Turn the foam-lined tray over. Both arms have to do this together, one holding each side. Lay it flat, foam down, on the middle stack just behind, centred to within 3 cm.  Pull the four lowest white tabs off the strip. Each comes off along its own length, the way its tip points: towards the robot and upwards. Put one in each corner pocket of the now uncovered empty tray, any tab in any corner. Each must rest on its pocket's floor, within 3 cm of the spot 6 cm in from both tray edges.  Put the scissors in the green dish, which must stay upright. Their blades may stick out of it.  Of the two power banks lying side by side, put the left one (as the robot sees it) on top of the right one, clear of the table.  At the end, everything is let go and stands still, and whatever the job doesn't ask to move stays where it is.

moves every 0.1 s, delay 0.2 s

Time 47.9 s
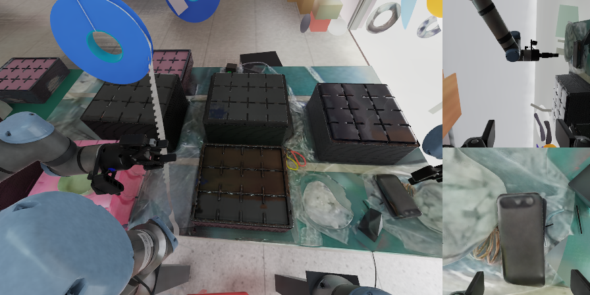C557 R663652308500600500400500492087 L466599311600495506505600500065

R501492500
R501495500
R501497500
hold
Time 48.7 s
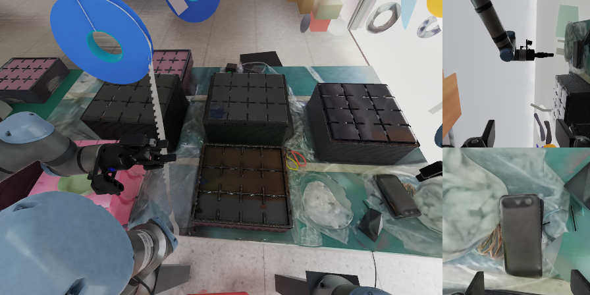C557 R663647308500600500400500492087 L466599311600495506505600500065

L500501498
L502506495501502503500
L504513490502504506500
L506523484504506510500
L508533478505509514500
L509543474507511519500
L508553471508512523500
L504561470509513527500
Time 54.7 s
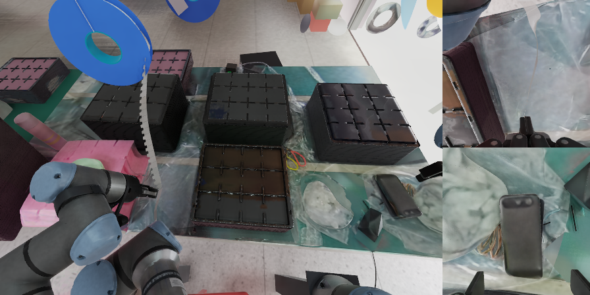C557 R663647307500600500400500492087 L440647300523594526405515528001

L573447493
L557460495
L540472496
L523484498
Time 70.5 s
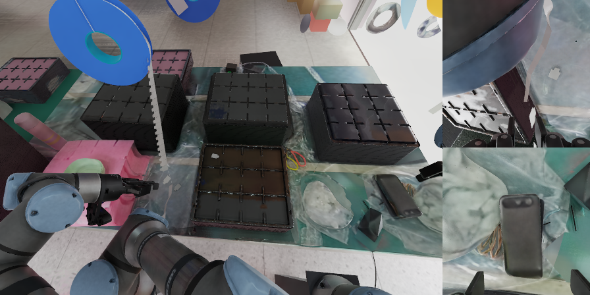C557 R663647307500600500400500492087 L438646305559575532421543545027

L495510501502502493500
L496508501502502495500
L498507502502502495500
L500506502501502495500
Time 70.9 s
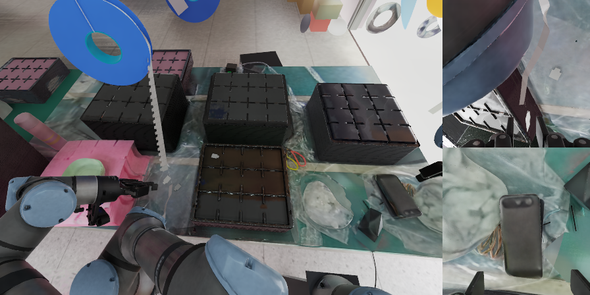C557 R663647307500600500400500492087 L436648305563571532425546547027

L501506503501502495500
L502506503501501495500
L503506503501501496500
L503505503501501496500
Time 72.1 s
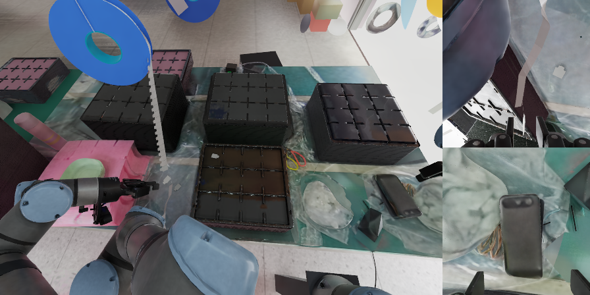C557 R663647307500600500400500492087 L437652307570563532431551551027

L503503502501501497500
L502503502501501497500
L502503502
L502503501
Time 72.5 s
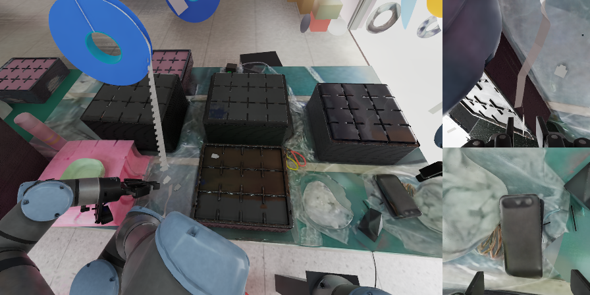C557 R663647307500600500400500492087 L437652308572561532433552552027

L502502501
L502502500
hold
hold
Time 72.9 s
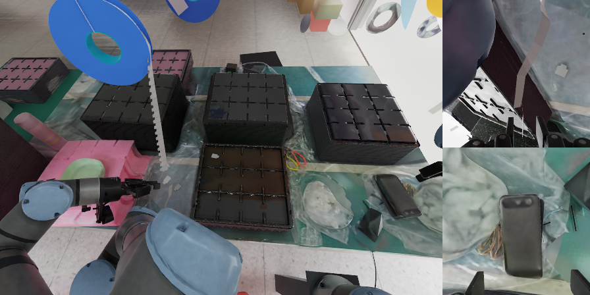C557 R663647307500600500400500492087 L437653308573560532434553553027

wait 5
L504503502500500500495
L509506504500500500495
L513509506500500500495
L516512507
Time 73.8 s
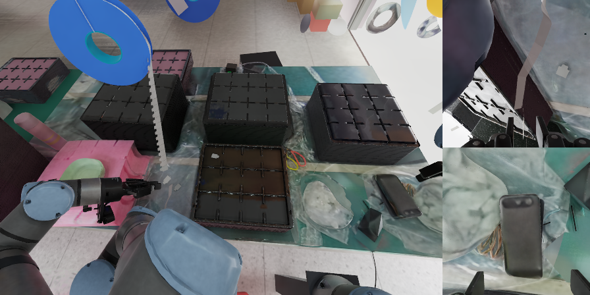C557 R663647307500600500400500492087 L438653308574560532434553553027

L513510505
L511509504500500499491
L510507504500500499491
L507505503500500500478
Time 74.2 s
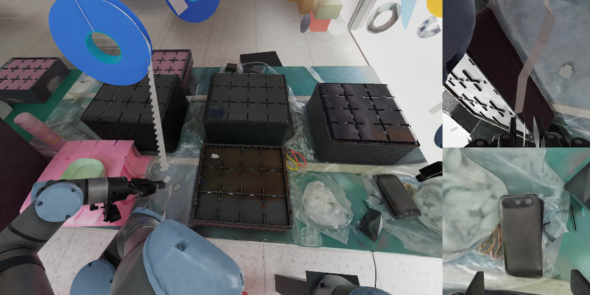C557 R663647307500600500400500492087 L441656310574560531434553553021

L505503502500500500478
L502502501500500500484
L501501501500500500487
L500501500500500500495
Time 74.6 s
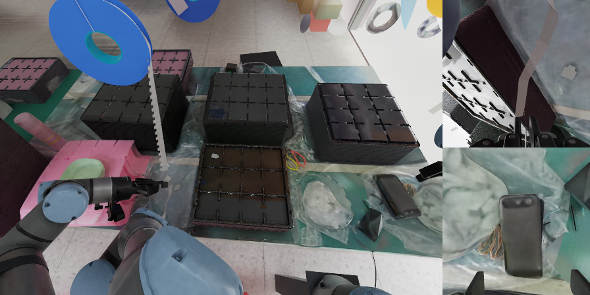C557 R663647307500600500400500492087 L443657310574560531434553553008

hold
hold
hold
hold
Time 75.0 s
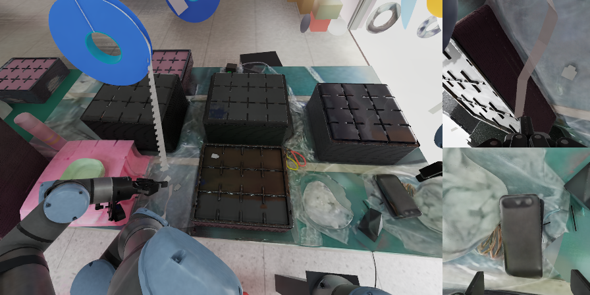C557 R663647307500600500400500492087 L443657310574560531434553553002

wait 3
L499498499497497507498
L499496497495494515498
L498494494492491522498
L497492492491490527498
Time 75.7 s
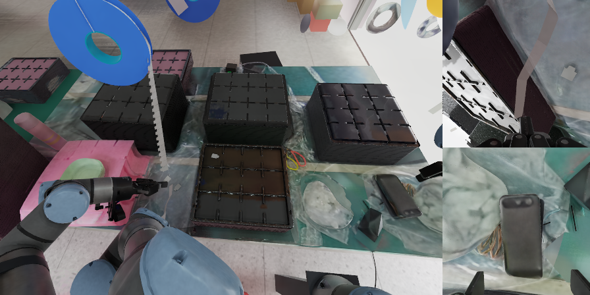C557 R663647307500600500400500492087 L443657310573561531433553552002

L495489488491489529498
L493487485491488530498
L491482479491488531498
L489479474491488531498
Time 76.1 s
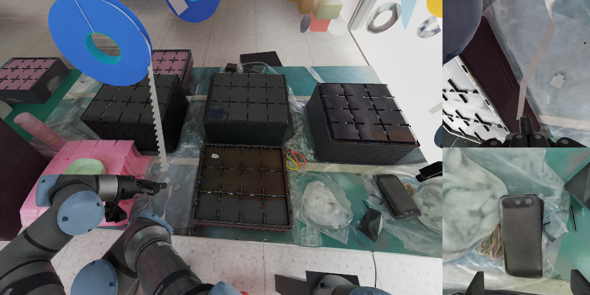C557 R663647307500600500400500492087 L442656308554579530418540541002

L487475467493490526498
L485472463495492521498
L502463474497494514498
L521456485498497508498
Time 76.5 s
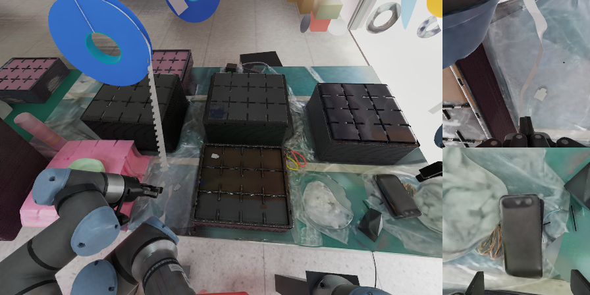C557 R663647307500600500400500492087 L440652302533590528408524532002

L536449501499498504498
L546443513
L538455514
L527468512
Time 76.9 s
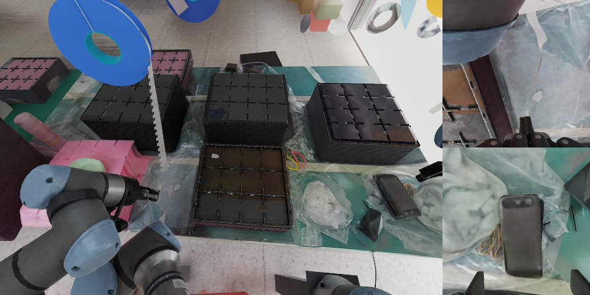C557 R663647307500600500400500492087 L444641298523594526405516528002

L517482508
L509490504
L504495502
L502497501
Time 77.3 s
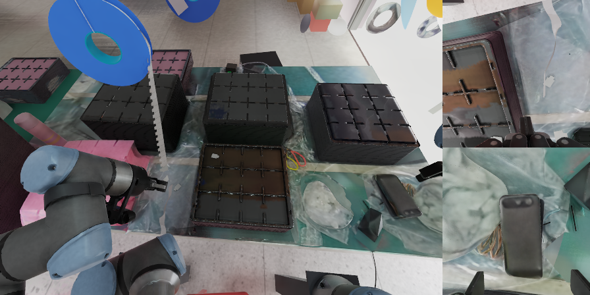C557 R663647307500600500400500492087 L451633301523594526405516528002

L501498501
hold
hold
hold
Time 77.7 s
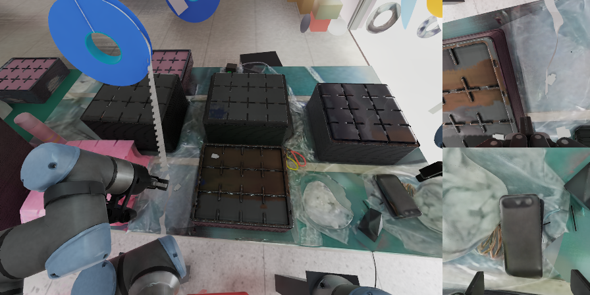C557 R663647307500600500400500492087 L451633301523594527405516528002

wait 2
L506508501498500498498
L523527502493502492498
L548553499486503486498
L574578488478505480498
L590594471472505477498
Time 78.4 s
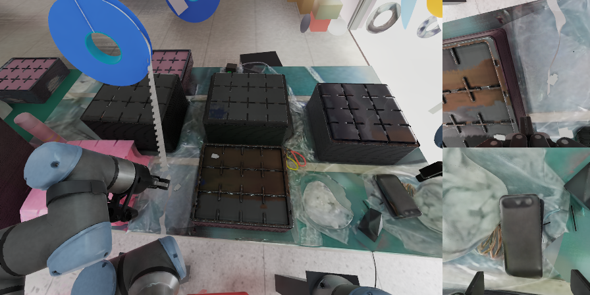C557 R663647307500600500400500492087 L453635302526593525406518528002

L575577471476504482498
L571573459476504485498
L555556460480503489498
L539540468486502493498
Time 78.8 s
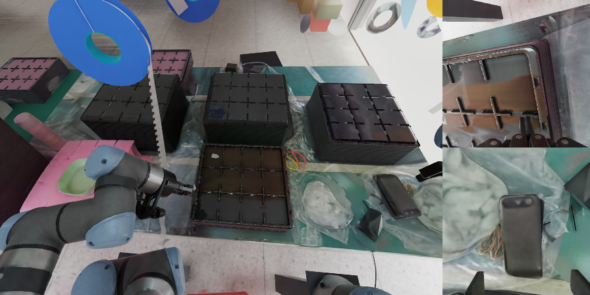C557 R663647307500600500400500492087 L471654298542590506412539526002

L525525478491501496498
L513514487495500498498
L507507493
L503503496
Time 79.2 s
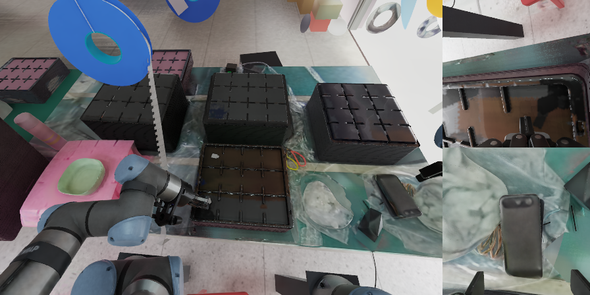C557 R663647307500600500400500492087 L482664291549587494416549522002

L502502497
L501501498
hold
hold
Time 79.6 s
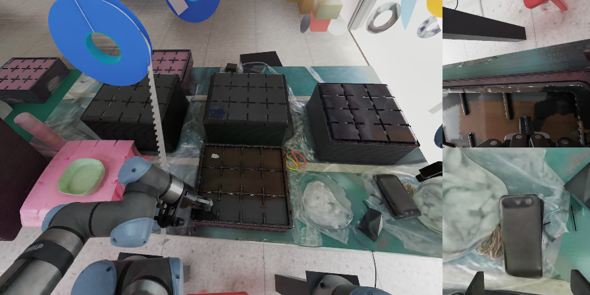C557 R663647307500600500400500492087 L483666290549587493416550521002

hold
hold
L500499501500500500524
L500499501500500500524
L500499501500500500524
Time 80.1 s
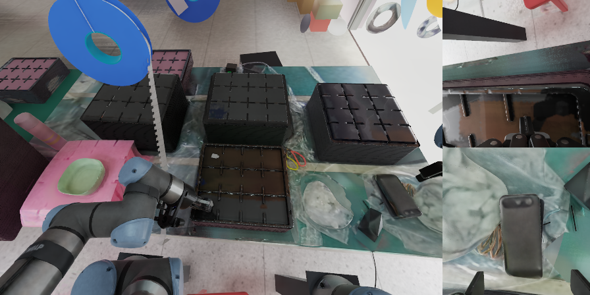C557 R663647307500600500400500492087 L483666289549587492416550521002

L500499501500500500524
L500500500500500500515
L500500500
hold
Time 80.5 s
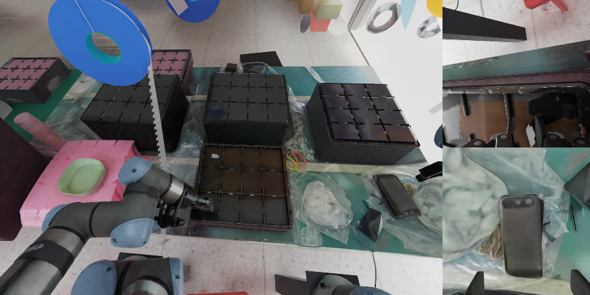C557 R663647307500600500400500492087 L483666290549587492416550521025

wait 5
L498491502
L496482504
L488467516507503499500
L480454527513505497500
L474445536519508496500
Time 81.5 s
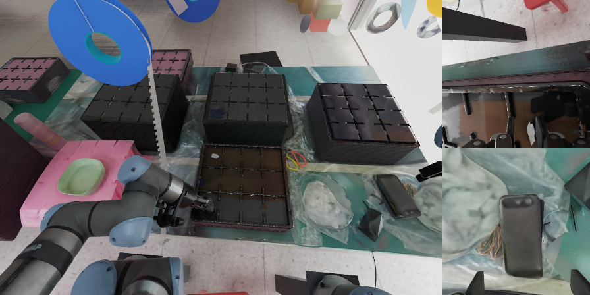C557 R663647307500600500400500492087 L483664290549587492416550521026

L470439542523509496500
L467436545525510495500
L466435546526510496500
L473450535520507497500
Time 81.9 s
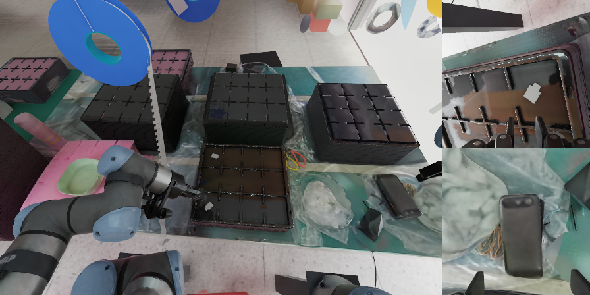C557 R663647307500600500400500492087 L477652298551586501419548532026

L482466524514505498500
L489480513508503499500
L495490507504501499500
L497495503
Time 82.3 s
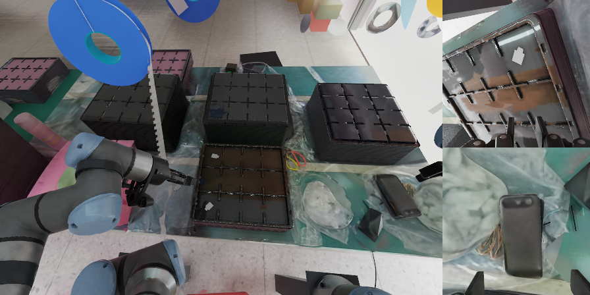C557 R663647307500600500400500492087 L470639306554583512423544546026

L499497502
L499499501
hold
hold
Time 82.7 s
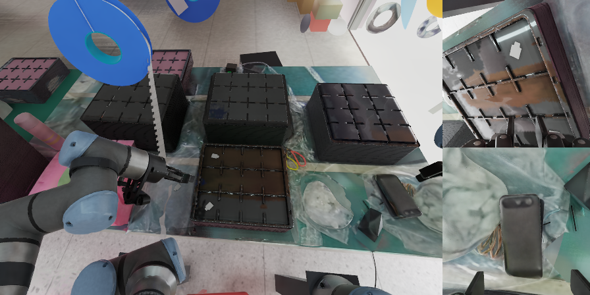C557 R663647307500600500400500492087 L469638308555582514423543547026

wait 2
L494502503
L476503511500500501500
L451506521
L426507527
L409507527
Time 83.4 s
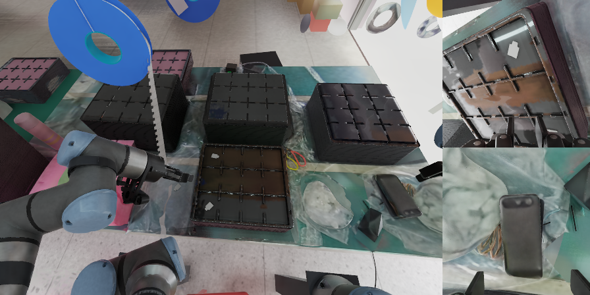C557 R663647307500600500400500492087 L467638309555582514423543547026

L407507523
L421505515
L445503509
L466502504
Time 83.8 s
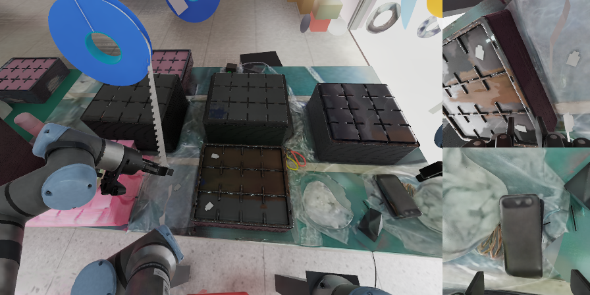C557 R663647307500600500400500492087 L448640315554583514423542547026

L482501502
L491500501
L496500500
hold
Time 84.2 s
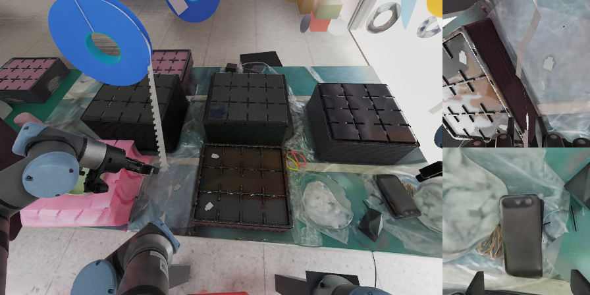C557 R663647307500600500400500492087 L438640316554583515423542547026

hold
hold
hold
hold
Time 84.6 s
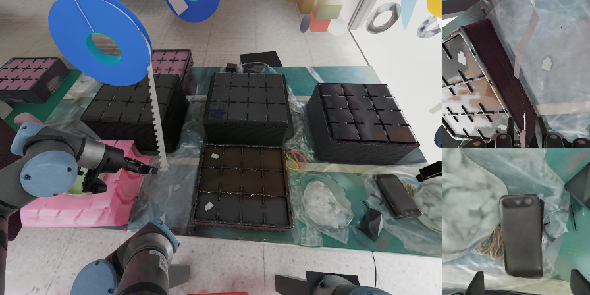C557 R663647307500600500400500492087 L437640316554583514423542547026

L503505501
L506510502
L509515503
L512519503
L512519503
L511517502500500499487
L509515502500500499487
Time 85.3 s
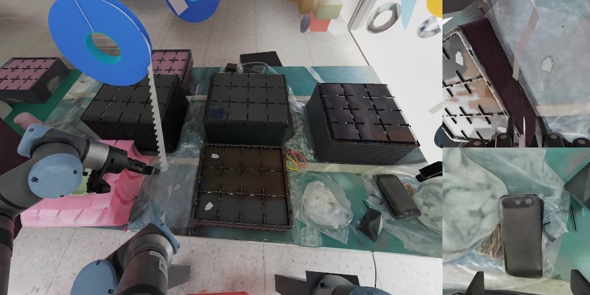C557 R663647307500600500400500492087 L439644317554583514423542547026

L507510501500500499474
L505507501500500500474
L503504501500500500482
L502502500500500500487
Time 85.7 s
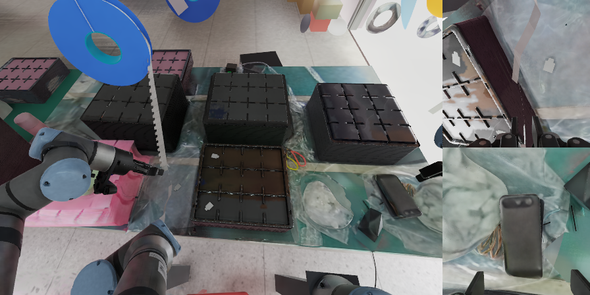C557 R663647307500600500400500492087 L440646318555583514423543547015

L501501500500500500495
hold
hold
hold
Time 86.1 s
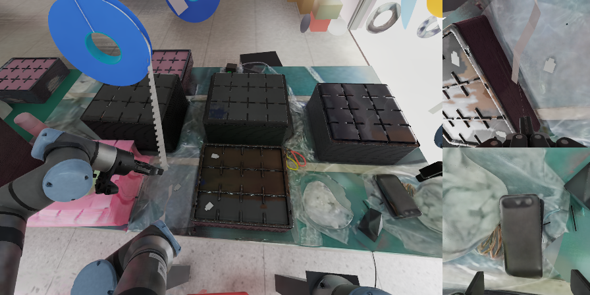C557 R663647307500600500400500492087 L441647318555583514423543547001

hold
hold
hold
hold
